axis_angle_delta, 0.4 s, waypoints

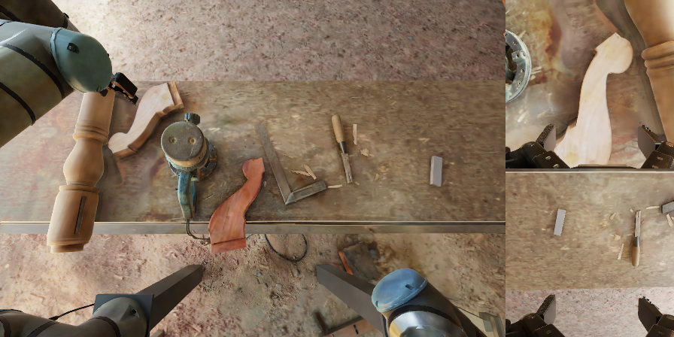R 380 -466 416, 48 1 -88, 1 100 2, 88. L 613 405 171, 2 0 -100, 27 96 1, 88. Camera 258 32 669, 28 0 -96, 0 -100 0

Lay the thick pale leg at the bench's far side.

left position: 1.2 -0.2 -5.7; rotation: -0.01 0.83 -0.56 1.8
